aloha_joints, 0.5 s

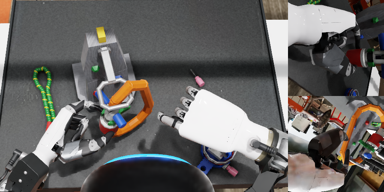R joints -43 -85 71 -20 -51 -2 -53, 265 -47 204, 46 62 -64, 1 72 69, 24, tips 5 81 182, -5 123 179, -14 82 116, -32 84 115, -51 89 116. L joints 8 40 -14 -10 -21 -11 -7, 276 61 148, 24 -97 -2, -97 -24 2, 36, tips -3 -71 184, -12 -125 180, -21 -81 116, -38 -83 114, -56 -87 113. Camera 2 17 861, 42 -3 -91, -1 -100 3
[0.133, 0.700, -0.252, -0.168, -0.374, -0.188, -0.124, 0.37, -0.003, -0.071, 0.184, -0.012, -0.125, 0.180, -0.021, -0.081, 0.116, -0.038, -0.083, 0.114, -0.056, -0.087, 0.113, -0.752, -1.488, 1.231, -0.344, -0.895, -0.040, -0.921, 0.25, 0.005, 0.081, 0.182, -0.005, 0.123, 0.179, -0.014, 0.082, 0.116, -0.032, 0.084, 0.115, -0.051, 0.089, 0.116]

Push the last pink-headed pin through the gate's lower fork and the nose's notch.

[0.068, 0.655, -0.260, -0.018, -0.344, -0.330, -0.186, 0.00, -0.003, -0.071, 0.184, -0.012, -0.125, 0.180, -0.021, -0.081, 0.116, -0.038, -0.083, 0.114, -0.056, -0.087, 0.113, -0.595, -1.407, 1.241, -0.396, -0.664, 0.190, -0.878, 0.31, 0.005, 0.081, 0.182, -0.005, 0.122, 0.179, -0.014, 0.082, 0.116, -0.032, 0.084, 0.115, -0.051, 0.089, 0.116]
